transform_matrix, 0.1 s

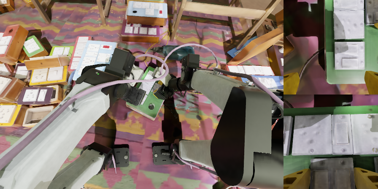R 297 -96 59, 30 55 -78, 87 -49 -1, 53. L 252 35 119, 35 -21 -91, -50 -87 1, 79. Camera 40 8 564, 41 -4 -91, -5 -100 2
right matrix: 0.392 0.869 0.302 0.297 0.670 -0.495 0.553 -0.096 0.630 -0.015 -0.776 0.059; gripper: 0.053
left matrix: 0.793 -0.496 0.354 0.252 -0.450 -0.868 -0.208 0.035 0.411 0.006 -0.912 0.119; gripper: 0.079

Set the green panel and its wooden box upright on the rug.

right matrix: 0.390 0.869 0.305 0.298 0.669 -0.495 0.554 -0.096 0.633 -0.012 -0.774 0.059; gripper: 0.018
left matrix: 0.793 -0.496 0.354 0.252 -0.450 -0.868 -0.208 0.035 0.410 0.006 -0.912 0.119
